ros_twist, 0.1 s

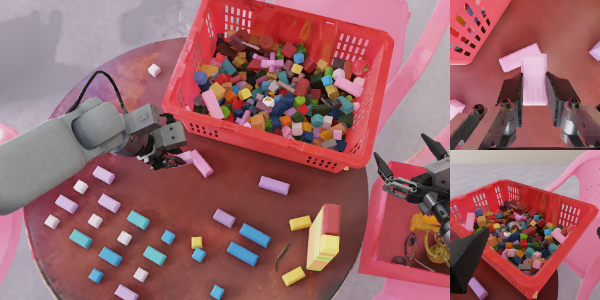R 419 -321 326, 93 28 -25, 29 -96 -1, 98. L 509 90 122, 9 -47 -88, -98 -18 0, 22. Camera 74 34 1223, 38 -4 -93, -9 -100 0

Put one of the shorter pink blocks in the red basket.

right_twist: {linear: {x: 0.000, y: 0.000, z: 0.000}, angular: {x: 0.00, y: 0.00, z: 0.00}}
right_gripper: {position: 0.098}
left_twist: {linear: {x: 0.074, y: -0.140, z: 0.210}, angular: {x: -0.45, y: -0.09, z: 0.06}}
left_gripper: {position: 0.000}
